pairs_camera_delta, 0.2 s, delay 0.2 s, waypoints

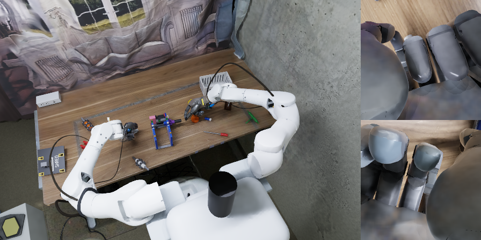R 35 -9 1400, -45 88 17, 2 20 -98, 29, tips -50 -146 232, -47 -183 231, -8 -128 156, 13 -124 144, 20 -139 139. L -251 38 1361, 73 -16 67, -47 59 66, 0, tips -43 167 217, -45 171 217, -16 144 139, 0 148 130, 17 150 127. Camera 1238, 0 -55 -83

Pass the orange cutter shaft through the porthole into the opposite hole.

R: position x=+0 y=+0 z=+0 rotation rx=+0.0 ry=-0.1 rz=+0.0 grip=+3 thumb thumb_x=+0 thumb_y=-1 thumb_z=+0 index index_x=+0 index_y=+1 index_z=+0 middle middle_x=+0 middle_y=+0 middle_z=+0 | L: position x=-77 y=-1 z=-10 rotation rx=-2.3 ry=-20.4 rz=-5.9 thumb thumb_x=+0 thumb_y=+0 thumb_z=+0 index index_x=+0 index_y=+0 index_z=+0
